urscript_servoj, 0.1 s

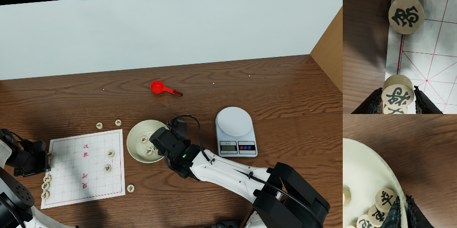R joints 46 92 50 -12 24 50, 322 -28 101, 66 9 -74, -14 -96 -24, 7. L joints 37 111 73 -49 2 29, 283 461 39, 5 0 -100, 15 -99 0, 25. Camera 23 -15 813, 50 -3 -87, -10 -99 -2
servoj([0.8035, 1.6085, 0.8737, -0.2165, 0.4177, 0.8714]) # right
rq_move(234) # right
servoj([0.6495, 1.9435, 1.2684, -0.8590, 0.0398, 0.5063]) # left
rq_move(186) # left

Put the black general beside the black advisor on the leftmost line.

rq_move(255) # right
servoj([0.6492, 1.9871, 1.2737, -0.8546, 0.0379, 0.5065]) # left
rq_move(194) # left
